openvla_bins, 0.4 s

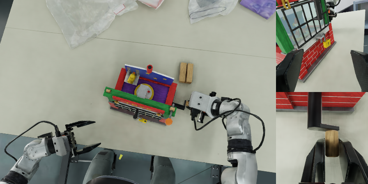R 176 43 819, -59 -7 81, 29 -95 13, 15. L -129 122 711, 96 -26 10, 26 97 0, 60. Camera 837, 0 -24 -97

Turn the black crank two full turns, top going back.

128 128 128 128 128 128 43 128 128 128 128 128 128 184
